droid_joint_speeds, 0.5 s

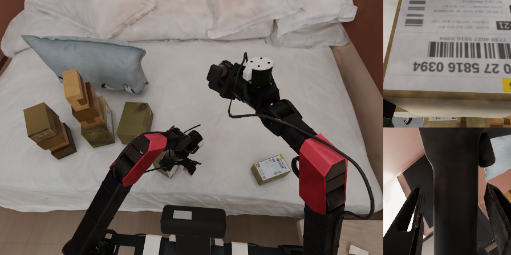R joints 29 119 -113 7 3 123, 507 -48 431, 81 51 -27, -50 37 -79, 44. L joints -39 139 -97 50 27 77, 348 140 82, 19 38 -91, -89 46 0, 82. Camera 3 -6 919, 52 6 -85, 8 -100 -2

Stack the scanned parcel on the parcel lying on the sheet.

[0.00, 0.00, 0.00, 0.00, 0.00, 0.00, 1.00, 0.03, -0.09, -0.12, 0.11, -0.10, -0.06, 0.59]
